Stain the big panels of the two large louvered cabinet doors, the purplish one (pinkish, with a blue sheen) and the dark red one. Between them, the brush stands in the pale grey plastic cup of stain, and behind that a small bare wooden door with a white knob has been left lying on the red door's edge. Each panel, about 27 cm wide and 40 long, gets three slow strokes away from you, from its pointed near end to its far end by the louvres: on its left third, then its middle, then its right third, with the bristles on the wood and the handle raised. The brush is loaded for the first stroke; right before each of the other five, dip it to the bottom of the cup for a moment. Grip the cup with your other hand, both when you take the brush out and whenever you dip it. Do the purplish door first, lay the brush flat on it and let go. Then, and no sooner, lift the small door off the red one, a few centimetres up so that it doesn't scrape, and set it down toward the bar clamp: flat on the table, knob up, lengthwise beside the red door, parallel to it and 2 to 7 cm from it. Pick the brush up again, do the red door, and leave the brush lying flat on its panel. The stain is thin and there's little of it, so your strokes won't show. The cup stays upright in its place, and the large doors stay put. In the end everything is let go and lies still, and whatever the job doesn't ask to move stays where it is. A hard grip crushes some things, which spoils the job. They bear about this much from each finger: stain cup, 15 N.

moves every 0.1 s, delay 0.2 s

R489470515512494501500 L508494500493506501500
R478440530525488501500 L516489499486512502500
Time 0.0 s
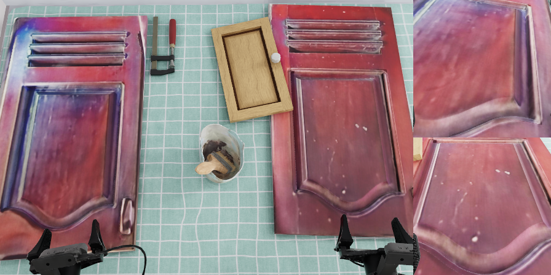C570 R581701273510538592600496491100 L420705273489541591599492515100

R464438539524483502500 L528473507482520503492
R456447540518480503500 L536460514481524503491
R448467537509479503500 L544455524482526504489
R444479535506479503500 L551456530482527504493
R439488531505479503500 L559465535483527505491
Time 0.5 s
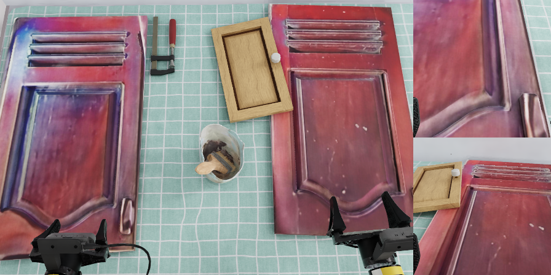C570 R567686286487520597599498513100 L432694276510560579599497490089

R436493529505479503500 L564472537484527507494
R432504523504479503500 L571482535485526508492
R429513518503479503500 L576489533486526508494
R429528506499479500500 L577497526488523507493
R432540499496480497500 L575503521490521507500
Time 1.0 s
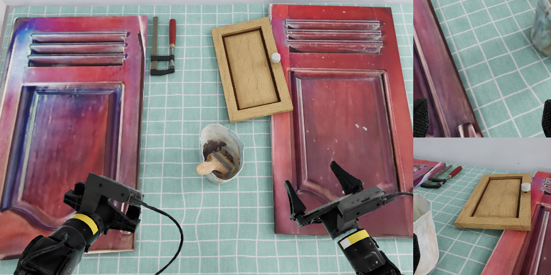C570 R541689297459520589591501542100 L458683290529578556588501453077

R446547491493484494500 L566507515493517505495
R459549488491487493500 L558507511495514503500
R477531492494492495500 L536505506497508501500
R489512499498497498500 L519502502498504500500
R494499502 L507500500
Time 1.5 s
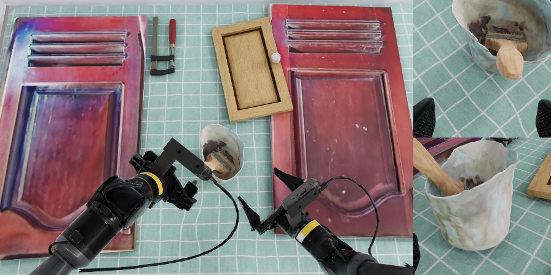C570 R521710293443535574579501561100 L484686297533585540575502434071

R495497502 L504499500
R497498502 L504499499
R498498503 L504500499
R498497502 L503500499
R498497502
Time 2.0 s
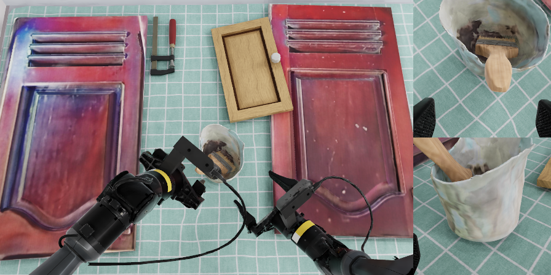C570 R520710293442536573579501562100 L485686297534586539574501433071

R499499501
hold
hold
hold
hold
